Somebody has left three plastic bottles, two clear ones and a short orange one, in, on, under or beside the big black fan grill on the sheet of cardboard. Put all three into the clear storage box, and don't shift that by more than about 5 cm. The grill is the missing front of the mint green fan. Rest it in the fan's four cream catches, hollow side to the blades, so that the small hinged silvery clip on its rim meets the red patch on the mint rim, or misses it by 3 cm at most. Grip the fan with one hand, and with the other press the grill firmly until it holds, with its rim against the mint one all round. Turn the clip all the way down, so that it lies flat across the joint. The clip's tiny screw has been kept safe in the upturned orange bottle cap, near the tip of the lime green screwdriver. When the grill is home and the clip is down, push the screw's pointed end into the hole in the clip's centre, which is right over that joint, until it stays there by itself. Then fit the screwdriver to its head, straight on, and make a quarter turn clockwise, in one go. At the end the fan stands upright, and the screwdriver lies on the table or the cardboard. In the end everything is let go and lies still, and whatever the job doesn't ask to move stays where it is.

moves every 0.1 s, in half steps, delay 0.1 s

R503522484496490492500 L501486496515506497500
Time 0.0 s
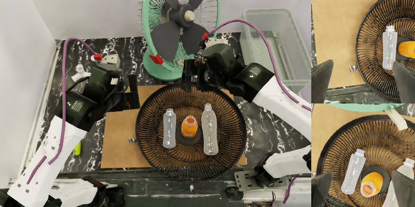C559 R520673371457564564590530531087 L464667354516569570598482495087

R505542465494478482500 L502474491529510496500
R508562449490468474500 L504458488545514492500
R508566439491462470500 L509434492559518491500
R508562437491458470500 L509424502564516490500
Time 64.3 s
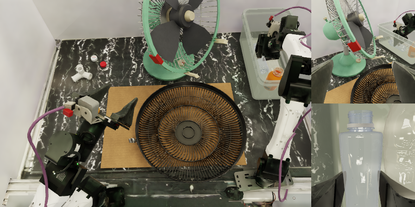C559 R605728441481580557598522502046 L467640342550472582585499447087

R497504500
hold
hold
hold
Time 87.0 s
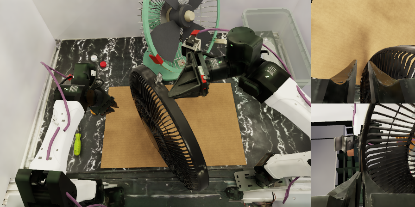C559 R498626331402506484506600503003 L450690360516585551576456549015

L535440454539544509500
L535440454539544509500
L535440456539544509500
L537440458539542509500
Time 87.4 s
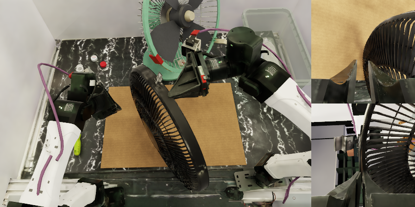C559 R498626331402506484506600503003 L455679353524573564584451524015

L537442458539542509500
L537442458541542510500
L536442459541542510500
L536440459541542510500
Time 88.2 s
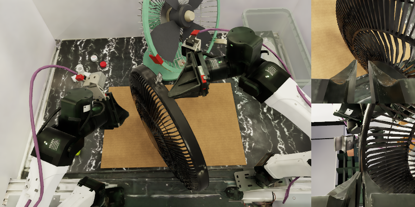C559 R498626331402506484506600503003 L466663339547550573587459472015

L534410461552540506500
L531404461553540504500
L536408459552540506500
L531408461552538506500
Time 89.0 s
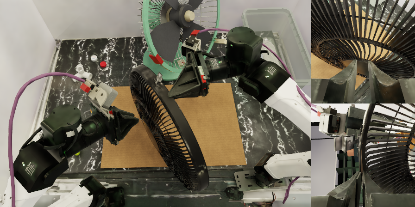C559 R498626331402506484506600503003 L477642324576524561565484426015

L521406458553532502500
L520420475546524501500
L522434489538516500500
L522456508526506500500
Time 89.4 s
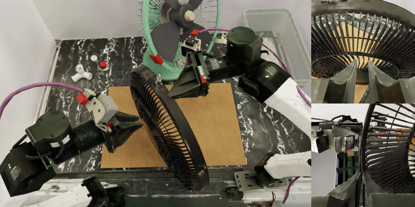C559 R498626331402506484506600503003 L481632316586513550550500414015

L522472518517500501500
L519478521511498499500
L515476520511496496500
L510474513511496493500
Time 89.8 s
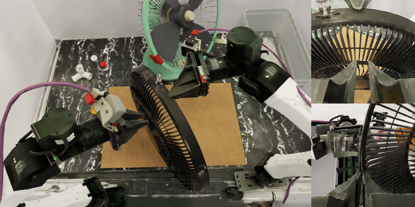C559 R498626331402506484506600503003 L484632318586513549549505413015

L505474509509498495500
L502478507509498495500
L501482508508498496500
L501482506507498495500
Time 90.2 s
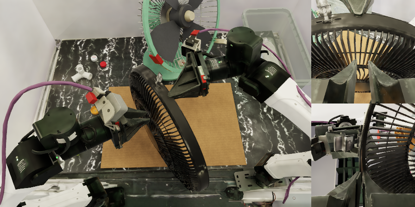C559 R498626331402506484506600503003 L485631318586512549549505413015

L501484506505498497500
L501486506505498497500
L499488504
L499490504
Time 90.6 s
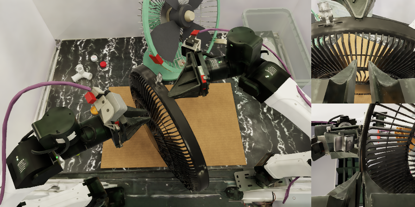C559 R498626331402506484506600503003 L485629319586510550549507413015

L499494502
L497496500
hold
hold
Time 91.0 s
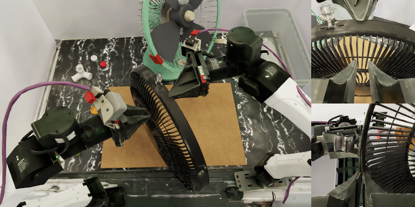C559 R498626331402506484506600503003 L485628319586509550550507414015

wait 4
L505502504499500502500
L508504509497500503500
L508504509
L512508510496500505500
L517510508496500505500
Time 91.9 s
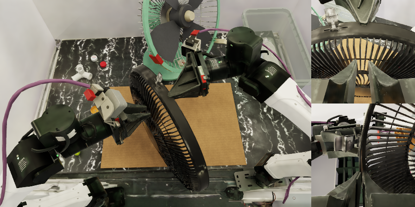C559 R498626331402506484506600503003 L486628321585509552551507414015

L515508507
L513508506496502505500
L511506506
L509502502
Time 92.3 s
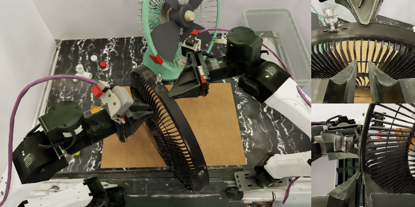C559 R498626331402506484506600503003 L488629322585511552552507415015

L506504499
L504504498
L503504497
L503502497
L503502497
L503504497
L503504497
L503504497
L501504498
L501504498
L501504498
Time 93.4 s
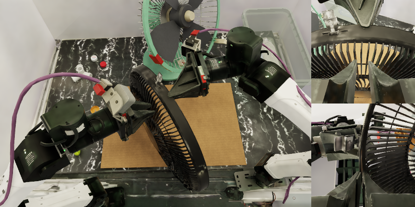C559 R498626331402506484506600503003 L488629322585512552551507414015

L501504498
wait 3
L501504498493498497500
L504504495485498493500
L503504497485498493500
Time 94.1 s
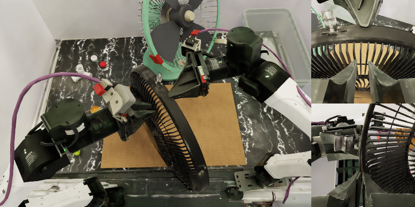C559 R498626331402506484506600503003 L488629322585512551551506414015

L503504497488498496500
L506502499493498497500
L506500502494498498500
L509500505494498498500
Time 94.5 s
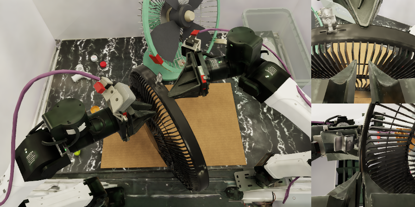C559 R498626331402506484506600503003 L489629322585513551551502414015

L509498508496498499500
L509496508
L508492506497498497500
R498500499 L506490502
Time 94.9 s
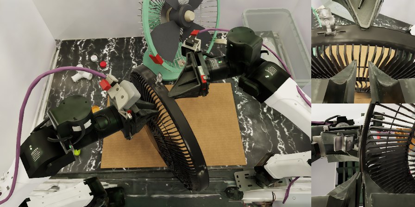C559 R498626331402506483506600503003 L491631323585515551551502414015

R497500497 L506490502
R498500496500498500497 L506490502
R497500495 L507492503
R496500492500496500497 L511492506
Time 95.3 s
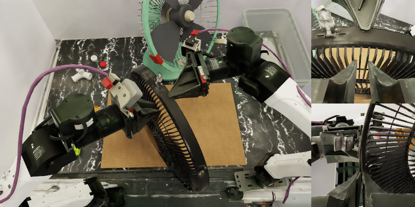C559 R498626331402506483506600503003 L491630324585516551551502414015

R496500489500494500497 L512492507
R494500485500492500497 L517492511
R494498482502492501497 L520494511
R495498483502492501497 L521492512499498494496
R495498483502492501497 L524492515499498494500
R495498483502492501497 L524492515499500494500
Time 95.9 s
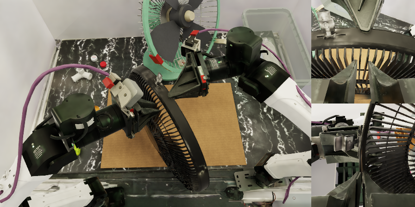C559 R497627331402506483506600503003 L491631324585516551551502414013

R495498483502492501497 L521492515499498494500
R495498483502492501497 L521492515499498494487
R495498483502492501497 L523492513499500494487
R495498483502492501497 L523492513499498494488
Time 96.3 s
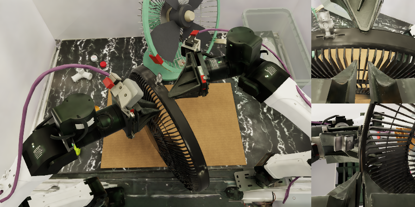C559 R497627331402506483506600503003 L491631324585516551551502414013

R495498483502492501497 L523492513499498494490
R495498483502492501497 L523492513499500494490
R495498483502492501497 L521492515499498494490
R495498483502492501497 L521492515499498494490
R495498483502492501497 L523492513499500494490
R495498483502492501497 L523492513499498494490
R495498483502492501497 L523492513499498494490
R495498483502492501497 L523492513499500494490
R495498483502492501497 L521492515499498494490
R495498483502492501497 L521492515499498494490
R495498483502492501497 L523492513499500494490
R498498490500496500497 L512496507500500497490
R498500496500500500497 L503500503498500499490
R498500499 L501500498
R499504502498500499497 L500492497501500498490
R497508503497502497497 L497486497504500495490
R497510503 L497480497503500493490
R498514506497502495497 L495476496505500491490
R497518507497504495497 L494470495506500489490
R498520509495504493497 L492464494507500488490
R498520509495504493497 L494464495507500488490
R497520510495504493497 L494464495507500488490
R497520507495504493497 L495466496506500489490
R497520507495502493497 L495466496506500489490
R497520507495502493497 L495466496506500489490
R497520507495504493497 L494464495507500488490
R497520507495502493497 L495466496507500488490
R498520506495502493497 L498470499506500489490
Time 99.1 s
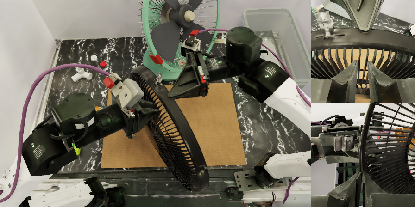C559 R497627331402506483506600503003 L491631324585516551551502414013

R498518506495502493497 L498470499506500489490
R498518506495502493497 L498470499506500489490
R498518506495502493497 L498470499506500489490
R496518505497502495497 L498470499506500489490
R496516505497502495497 L498470499506500489490
R497516503497502495497 L498470499506500489490
R497516503497502495497 L498470499506500489490
R497514503 L498470499506500489490
R500512503500500497525 L502474501505500491490
R500508503500500500525 L507476503505500491490
R509506505500500500522 L507478503505500491490
R516496505 L509490505504500495490
